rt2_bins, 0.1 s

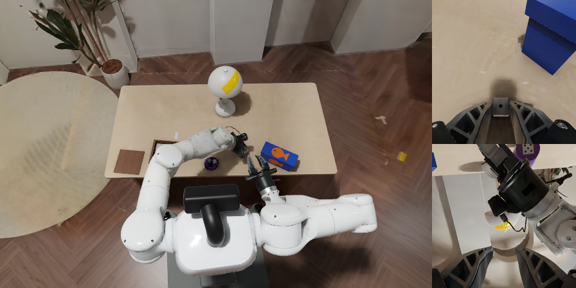R 365 -198 181, 96 26 5, -26 96 12, 33. L 493 -191 18, 17 -59 -79, -96 -27 -1, 17. Camera -133 0 1251, 47 -3 -88, -6 -100 0

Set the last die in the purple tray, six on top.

0 128 128 128 128 128 128 153 126 128 135 127 131 128 248
